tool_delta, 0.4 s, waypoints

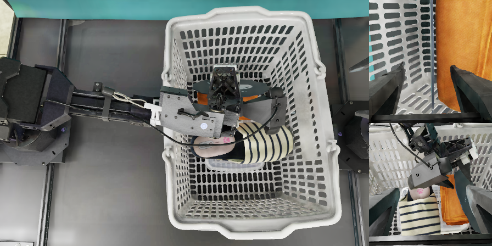R 254 409 150, -93 36 2, 2 0 100, 63. L 78 626 226, 22 81 55, 1 56 -83, 44. Camera 799, -4 97 24, 100 4 0

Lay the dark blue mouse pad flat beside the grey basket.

R500500500500500500500 L500500500500500500456
